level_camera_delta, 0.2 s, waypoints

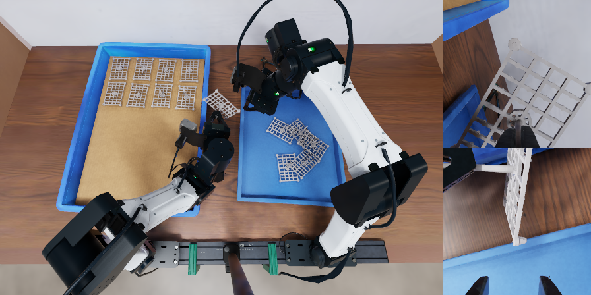R 72 569 328, -45 88 12, 33 5 94, 23. L -18 609 312, 3 21 98, 20 -96 20, 3. Camera 794, 0 94 34, 100 0 0

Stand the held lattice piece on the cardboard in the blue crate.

R530478489503528501501 L456480500477519513497
